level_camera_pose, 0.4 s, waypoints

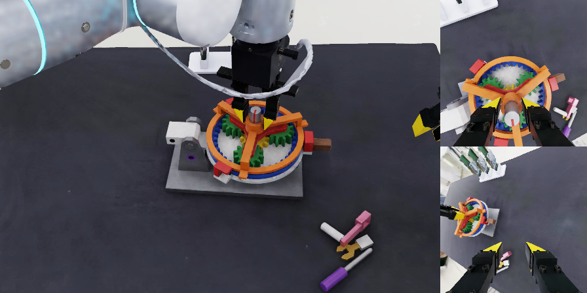R 318 517 476, -42 89 19, 91 40 12, 39. L 44 550 546, 1 100 0, 91 0 -42, 34. Camera 686, -2 75 66, 100 3 0
R580629369458589519591540512039 L511637386501600500591500458034

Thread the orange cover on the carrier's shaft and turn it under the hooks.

R580629369458589519591540512040 L511639386500600500585500448000
